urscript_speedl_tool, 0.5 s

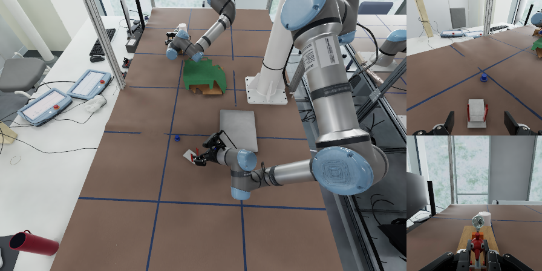R -224 895 1549, -3 20 98, 100 3 2, 24. L -24 891 537, -61 61 50, 64 0 77, 88. Camera 1013, 0 82 58, 100 1 0

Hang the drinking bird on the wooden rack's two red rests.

speedl(in_tool([-0.001, -0.001, 0.000, 0.00, 0.00, 0.00]), a=5) # right
rq_move(239) # right
speedl(in_tool([0.000, 0.000, 0.000, 0.00, 0.00, 0.00]), a=5) # left
rq_move(0) # left
